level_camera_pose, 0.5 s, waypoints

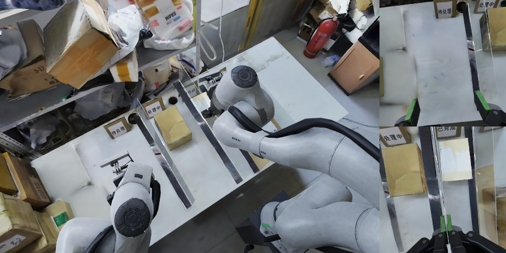R 90 842 434, -14 97 19, 87 3 49, 3. L -193 802 157, -24 90 37, 84 1 54, 88. Camera 1106, 0 91 41, 100 0 0
R523710359486597519587503549003 L452701289476590537584501554088

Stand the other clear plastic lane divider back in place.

R519733357485597519587504549000 L451700287476590536584501554088
